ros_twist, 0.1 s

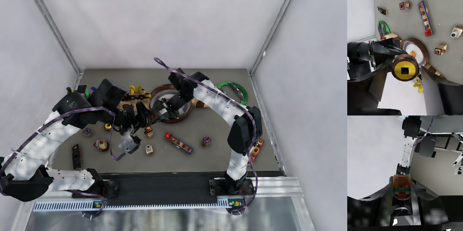R 202 41 284, -41 77 -49, -80 -56 -22, 31. L 175 67 316, 9 -67 -73, -29 69 -67, 64. Camera -184 -23 902, 54 -2 -84, -2 -100 2

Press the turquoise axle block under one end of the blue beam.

right_twist: {linear: {x: 0.000, y: 0.000, z: 0.000}, angular: {x: 0.00, y: 0.00, z: 0.00}}
right_gripper: {position: 0.018}
left_twist: {linear: {x: -0.011, y: 0.038, z: 0.030}, angular: {x: 0.01, y: 0.04, z: -0.04}}
left_gripper: {position: 0.064}
